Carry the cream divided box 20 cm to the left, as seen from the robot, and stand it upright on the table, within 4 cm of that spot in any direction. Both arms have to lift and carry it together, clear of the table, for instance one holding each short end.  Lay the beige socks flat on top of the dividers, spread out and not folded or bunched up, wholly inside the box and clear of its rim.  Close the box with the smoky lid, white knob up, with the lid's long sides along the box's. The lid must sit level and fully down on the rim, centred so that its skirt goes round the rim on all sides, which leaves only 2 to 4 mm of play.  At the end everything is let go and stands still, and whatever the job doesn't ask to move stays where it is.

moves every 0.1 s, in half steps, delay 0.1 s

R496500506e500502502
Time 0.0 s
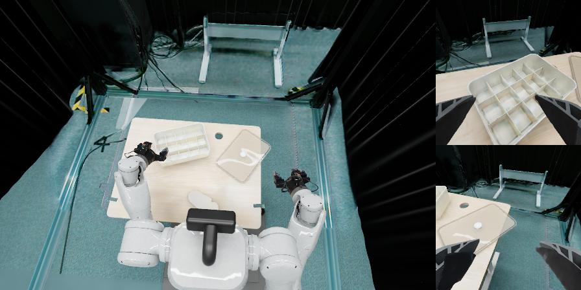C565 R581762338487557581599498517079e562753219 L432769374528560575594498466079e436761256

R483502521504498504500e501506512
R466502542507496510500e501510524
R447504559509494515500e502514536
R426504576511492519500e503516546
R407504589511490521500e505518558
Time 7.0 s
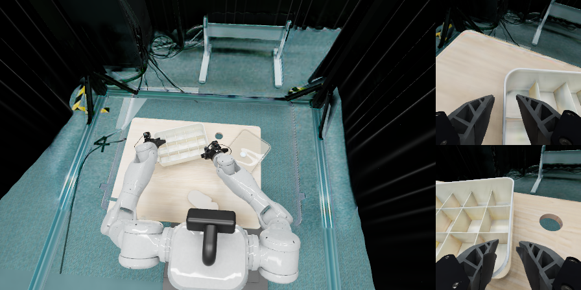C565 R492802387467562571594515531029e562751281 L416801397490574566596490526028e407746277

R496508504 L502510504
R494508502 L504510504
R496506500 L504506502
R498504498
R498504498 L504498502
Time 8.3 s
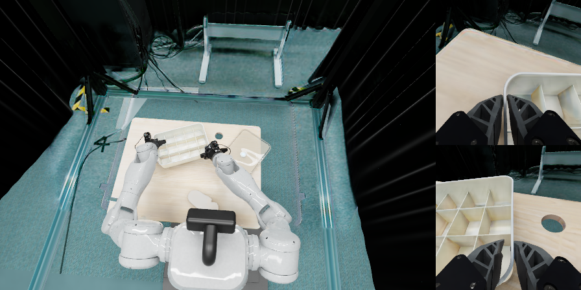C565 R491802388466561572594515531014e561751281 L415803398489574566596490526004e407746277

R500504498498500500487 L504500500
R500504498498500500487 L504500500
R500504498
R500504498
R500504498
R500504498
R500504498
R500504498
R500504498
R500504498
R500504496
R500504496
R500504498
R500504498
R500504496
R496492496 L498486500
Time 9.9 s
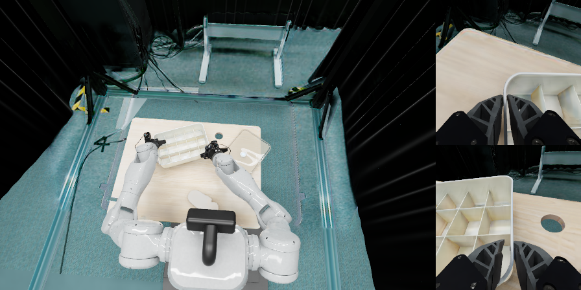C565 R491802388467561572594515531014e561751281 L415803398490574566596490526004e407746277

R494478498 L496474500
R474464499500498502489 L476464501
R456454502502498504493 L458464502
R433458508504496506493 L436472498502494502496
R421468514504492506493 L422484494502492502496
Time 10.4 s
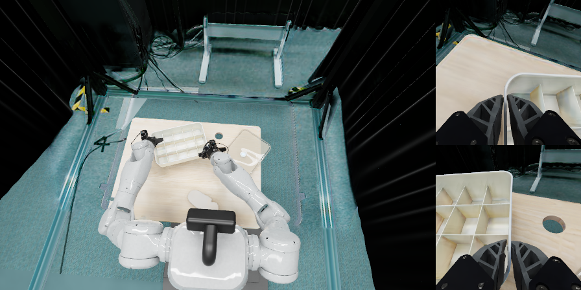C565 R487798388468563571594514530008e558751283 L411795398491574566596488526005e404744276

R423478514502490504493 L422492490500490504496
R423482514502490504493 L422498490500490504496
R419484513502492504493 L418500491500492502496
R419484511502492504493 L420502491500492502496
R419482511504492502493 L420500491500490502496
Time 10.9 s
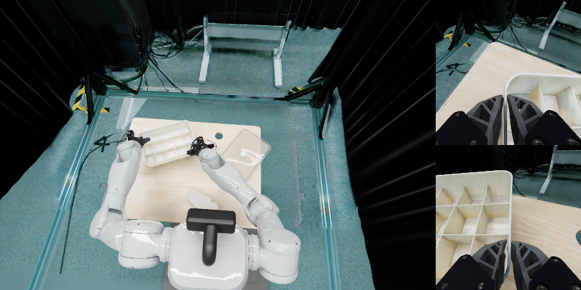C565 R470798391463563568592514536008e546748289 L393795396487574566594488531005e398740274

R417484511504492502493 L418500489500490504496
R417482509502492504494 L420500489500492504496e476476497
R423488510502492504494 L426504490500492502496e480478499
R429492510502492504494 L432508490498492504496
R439492511502492504494 L442510493498492504496
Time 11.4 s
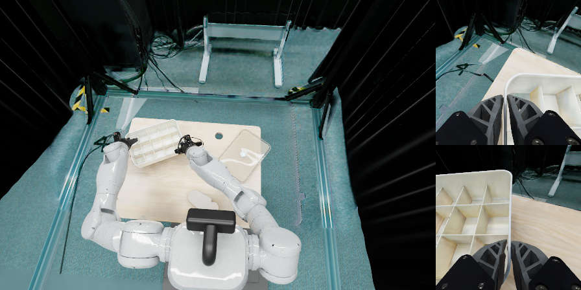C565 R454799393460563566590514541007e534742294 L377796394483574565592488537005e394736273

R458486508504494504494 L460504496500494502496
R468492504 L470510496
R468500502 L472514498
R470502500 L472516498
R474498501 L476512499
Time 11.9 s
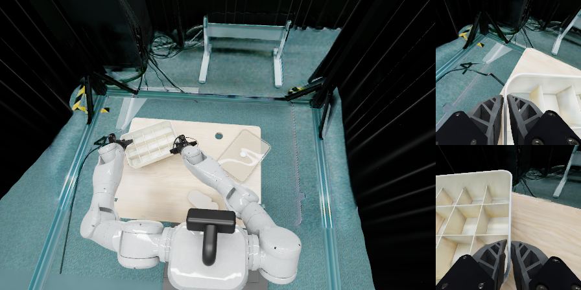C565 R448802394459563566589514543007e527738296 L372799394483574565592488538004e394735274

R478492501 L480508499
R482496499 L484508497
R482500499 L486510497
R484502497 L488512497
R488506495 L490514497
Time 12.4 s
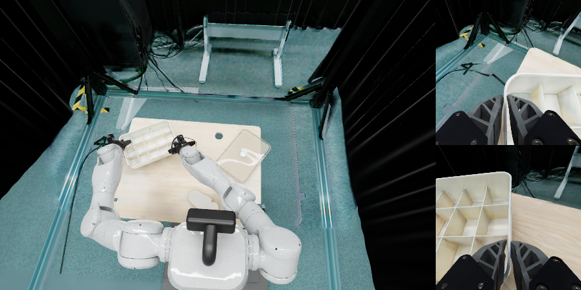C565 R446802395458561567589514543008e524736297 L370800394482574565591488539004e394735275

R488510493e494490508 L492516496
R488512491e496490508 L492514494
R493510490 L496510494
R495510488 L496510496
R495510488 L496510496
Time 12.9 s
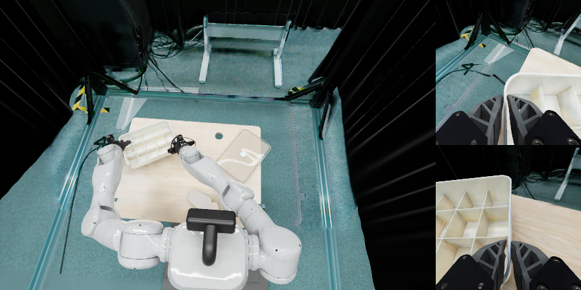C565 R445802396458560568589514543008e523735298 L369801394482573565591488539004e394735276

R495510488 L496508494
R495510488 L496508494
R495510488 L496508494
R495510488 L496508494
R495510488 L498508494
R495510488 L498508494
R495510490 L496508494
R495510490 L496508494
R495510488 L498508494
R495510488 L498506494
R495510488 L498506494
R495510488 L498506494
R495510488 L498506496
R495510490 L498506496
R495510490 L498506496
R495510488 L498506496
R495510488 L498504496
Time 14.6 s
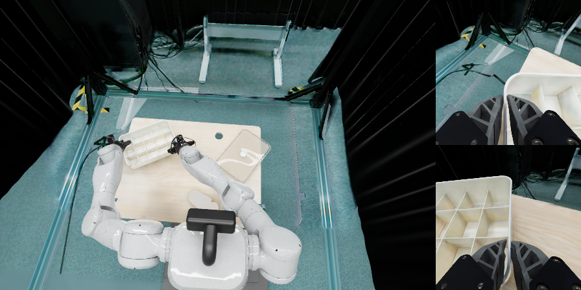C565 R445802396458560568589514543008e523735298 L369802394481573565591489539004e395735276

R495510488 L498504496
R495510488 L498504496
R495510490 L498504496
R495510490 L498504496
R495510488 L498504496
R495510488 L500504498
R495510488 L500504498
R495510490 L498504498
R495510490 L498504498
R495510488 L500502498
R495510488
R495510490
R497510490496498500523 L500502498500500502527
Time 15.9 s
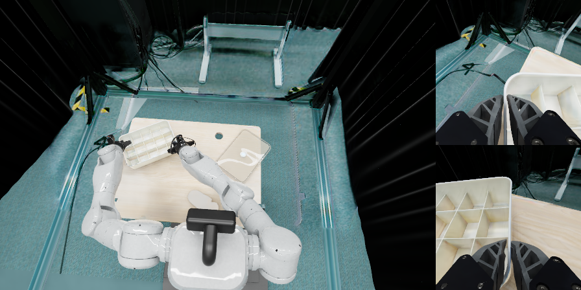C565 R445802396458560568589514543008e523735298 L369802394481574565591489539004e395735276

R497510488496498500523 L500502498500500502527
R498508492498500500516 L496494502502500502518
L488486507
L490488505
L494492504
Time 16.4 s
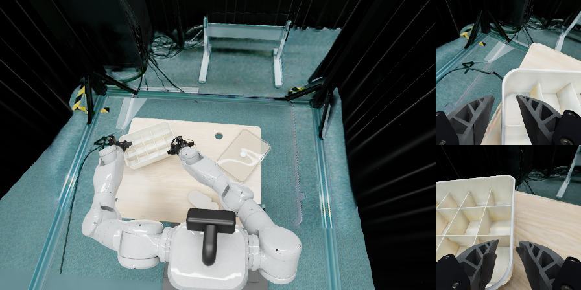C565 R445804394457561566589515544029e524735298 L370803394482574565592489538029e395735275

L496496502
R502476500 L496484500
R506452498 L498470500
R526432495 L500458500
R547426489 L502454500
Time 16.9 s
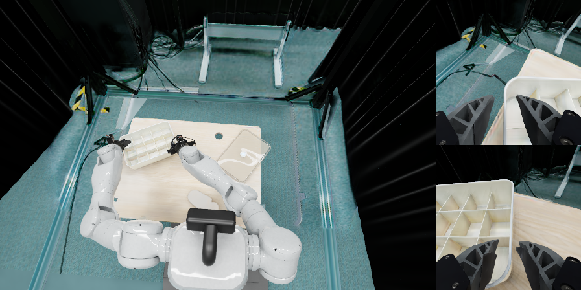C565 R447797393458563566589514544029e530738298 L369798394481574565592490539029e393734275

R557440487 L500456500
R553450487 L500460500
R530472494 L500480500
R508486502 L500494500
R498492502
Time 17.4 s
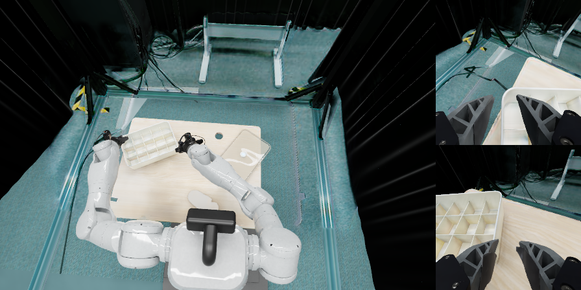C565 R458788390458562566589515543029e543743295 L369790394481573565592490539029e391732273

R498492502
R498492502
R498494502
R500496502
R500496502
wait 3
R514502503498502502500e506502498
R550514505492508504500e525510489
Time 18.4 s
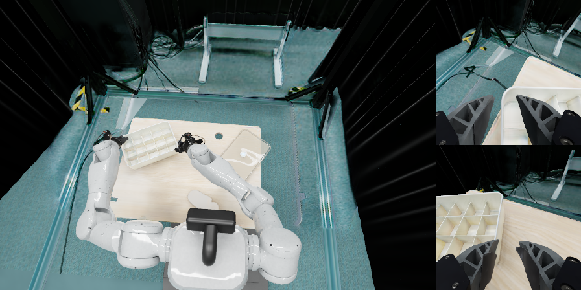C565 R458787391457561566589516543029e546744294 L369790394481574565592490539029e391732273

R604532506486518507500e550522473
R658542507481528509500e573530456
R706546502480534507500e593530441
R743536492482538505500e606524426
R770520477486538503500e617514412
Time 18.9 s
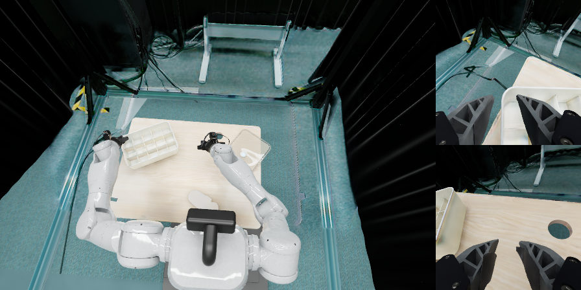C565 R500795391469569565595527517029e564748283 L369790394481574565592490539029e391732273

R783498462490536497500e620500403
R781470448495532490500e618482398
R760440439501526484500e612464402
R726416435503518478500e603448410
R682404436503510474500e588440423
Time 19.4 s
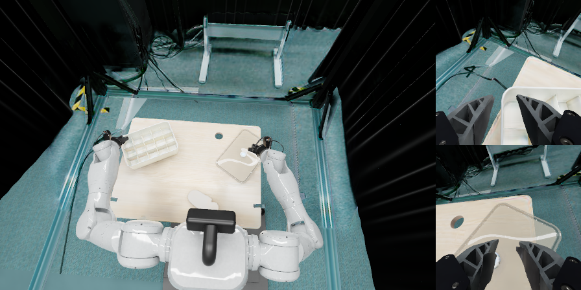C565 R567784379492573568598518492029e591743261 L369790394481574565592490539029e391732273

R637400446505504474500e572436436
R595410453503500476500e557442451
R558432465501498480500e540452466
R529460480503498488500e523470481
R511486491e509488490
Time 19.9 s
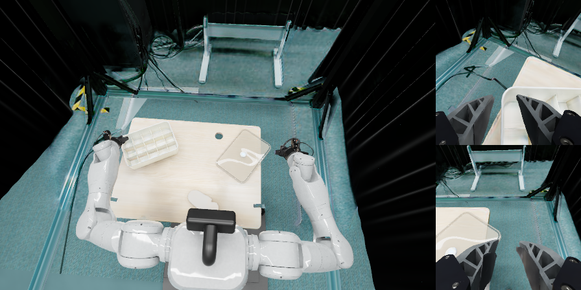C565 R590764369505570571600501492029e605731249 L369790394481574565592490539029e391732273

R502500496
hold
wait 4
L519500489498506500500
L537500478498514500500
L552500467498520500500
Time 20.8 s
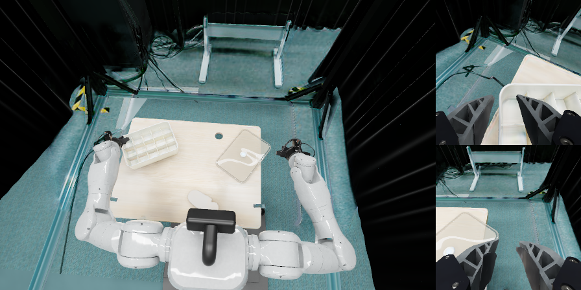C565 R590764369506570571600501492029e606730248 L372790392484574565593490534029e390731271

L560500461498522502500
L548500471498518502500
L548500473498518500500
L556498467498522502500
L564500462498524502500
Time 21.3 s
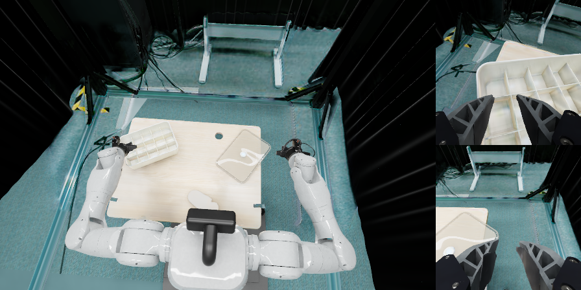C565 R590764369506570571600501492029e606730248 L388790382496576565599492515029e386727262

L537500476500514500500
L535500476500514500500
L552498469498520502500
L564498462498524502500
L537498476500514500500
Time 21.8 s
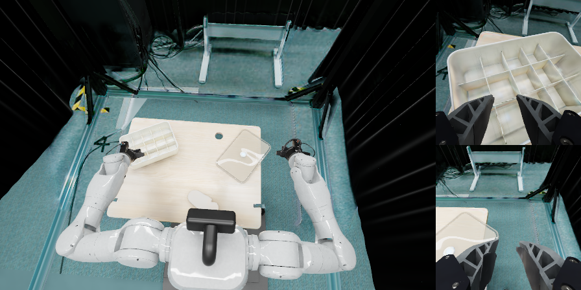C565 R590764369506570571600501492029e606730248 L399790375506577564600493500029e383723257

L535500476498514502500
L552498469498520502500
L564498462498524500500
L537500476500514500500
L537500478500514502500
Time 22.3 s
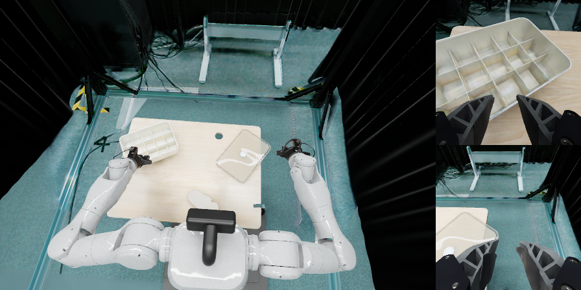C565 R590764369506570571600501492029e606730248 L411790368515578561599493485029e381717254

L552498469498520502500e490474497
L564498462498524500500e488470499
L537500476500514500500
L537500476498514502500
L552498469498520502500
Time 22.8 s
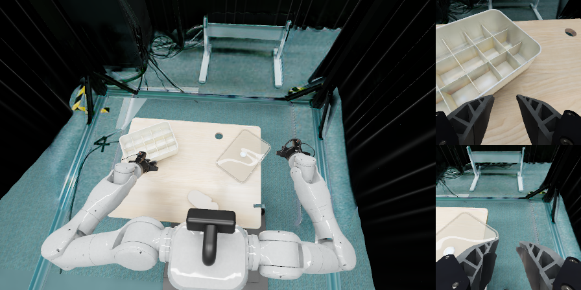C565 R590764369506570571600501492029e606730248 L422790361522579557595494471029e379713254

L566498462498524500500
L539500476498514500500
L539500476498516500500
L554502467498524502500
L558502463498524502500
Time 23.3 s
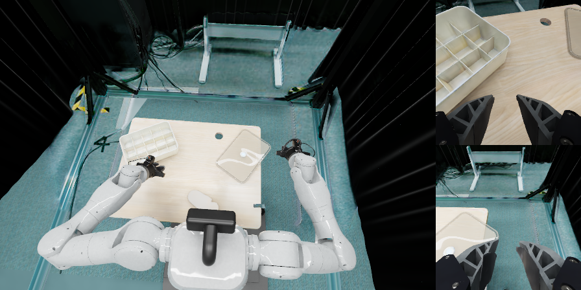C565 R590764369506570571600501492029e606730248 L435790353531580551588495454029e378710255

L558504463498528502500
L562506463498534502500
L537504478498520500500
L535506480498514500500
L550512471498518500500
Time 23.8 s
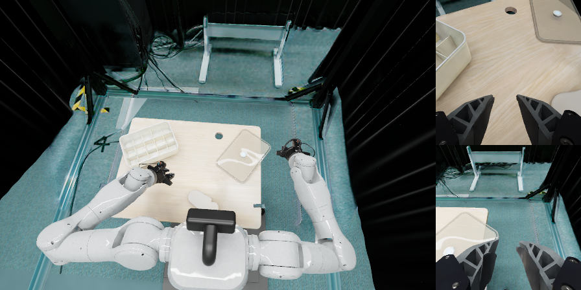C565 R590764369506570571600501492029e606730248 L447791345539582542577495436029e378709258

L562514465498518498500
L560518465498518500500
L562522463498520500500
L564524464498520498500
L539514480498510498500
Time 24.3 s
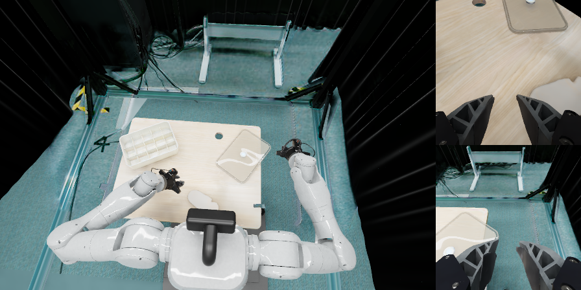C565 R590764369506570571600501492029e606730248 L462797336546583533565494424029e381717259

L535516482498512500500
L539522478500516500500
L542524474498516500500
L533518482498512500500
L523512489500508500500
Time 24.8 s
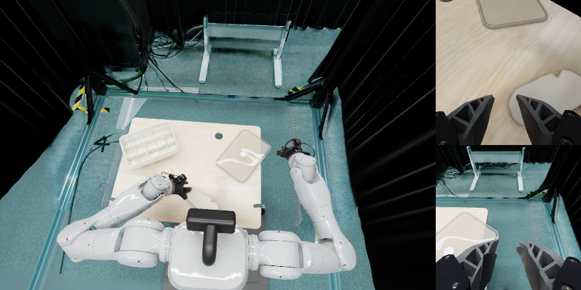C565 R590764369506570571600501492029e606730248 L470802330549583526555494417029e383723261

L517510491500506500500
L517510491498506500500e503502514
L516510493498506500500e503502516
L512508497500506500500
L510506497
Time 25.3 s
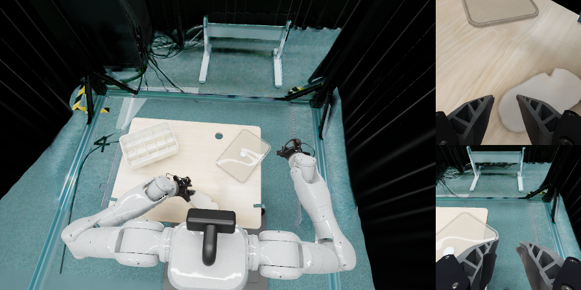C565 R590764369506570571600501492029e606730248 L474804328549584523551493414029e385725263

L510506497500504498500
L510506497500504500500
L510506497500504500500
L508504496
L504500500
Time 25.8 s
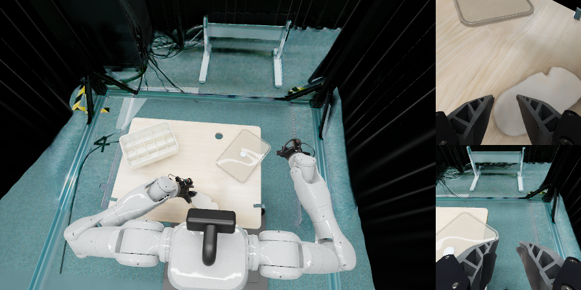C565 R590764369506570571600501492029e606730248 L476806327550584521549493413029e386727263

L504500502
hold
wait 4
L500510500
L500520502
L500530500
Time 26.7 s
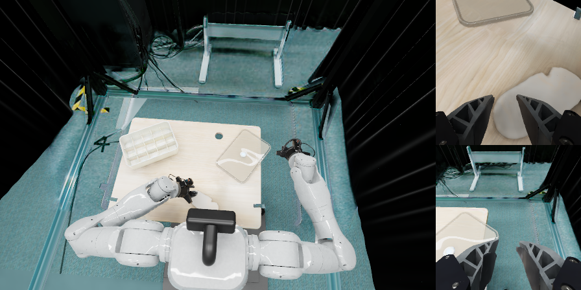C565 R590764369506570571600501492029e606730248 L476808327550584521548493413029e386728264

L500530502
L498526500
L498514500
L500512500
L502514500
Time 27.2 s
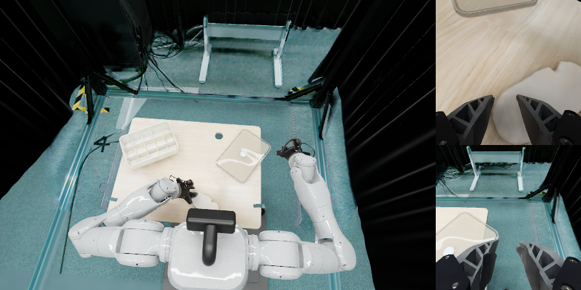C565 R590764369506570571600501492029e606730248 L476813327550584521548493413029e388730264

L500514500
L500512500
L500510502
L500508500
L500508500
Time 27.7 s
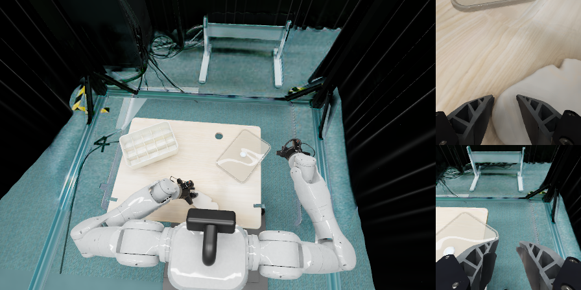C565 R590764369506570571600501492029e606730248 L476816327551584521548493413029e389731264

L498510500
L498508498
L496506498
L496504498
L496504498
L496504498
L496504498
L496504498
L496504498
L498504498
L498504498
L498502498
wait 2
L498502498500498500470
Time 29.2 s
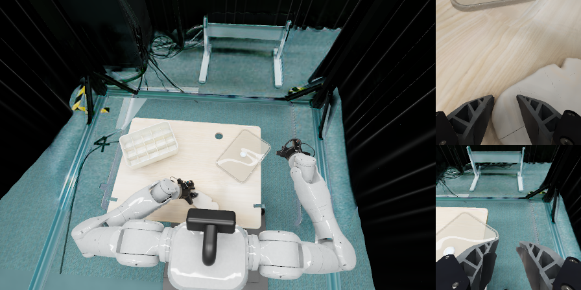C565 R590764368506570571600501492029e606730248 L476816328551583521548493413030e389732264

L498502498500498500470
L498504494498500502483
L500504492498500500489
L500504494498500500489
L500504494498500500489
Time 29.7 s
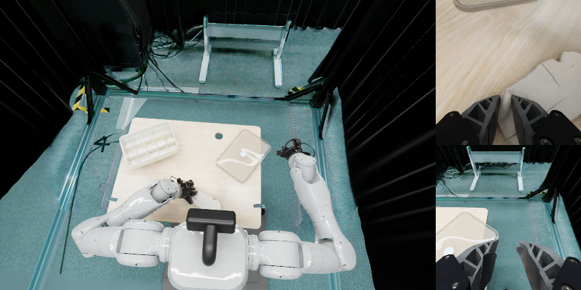C565 R590764368506570571600501492029e606730248 L476816328550583522549494413012e389732264

L500502494
L500502494
L500502494
L500502494
L500502494
L500502494
L500502494
L500502494
L500502496
L500502496
L500502496
L500502496
L500502496
L500484498500496500490
